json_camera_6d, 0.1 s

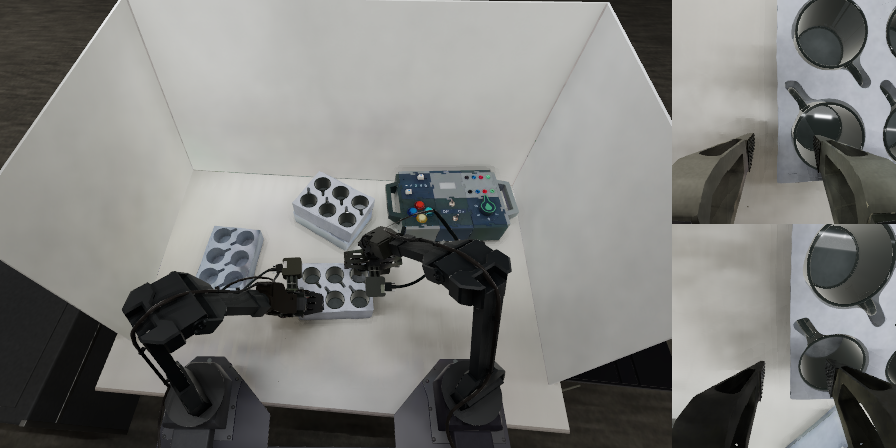R 95 136 1046, 0 50 86, -100 2 -1, 45. L -103 220 1011, 1 22 98, 100 -2 -1, 46. Camera 1030, -2 -53 -85
{"right": {"position": [0.095, 0.136, 1.046], "rotation": [0.029, 0.863, -0.504, -1.000, 0.025, -0.015], "gripper": 0.045}, "left": {"position": [-0.103, 0.220, 1.011], "rotation": [-0.022, -0.976, 0.216, 1.000, -0.025, -0.008], "gripper": 0.046}}

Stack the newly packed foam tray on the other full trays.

{"right": {"position": [0.097, 0.147, 1.060], "rotation": [0.020, 0.857, -0.514, -1.000, 0.021, -0.004], "gripper": 0.044}, "left": {"position": [-0.102, 0.219, 1.024], "rotation": [-0.024, -0.977, 0.210, 1.000, -0.027, -0.013], "gripper": 0.046}}
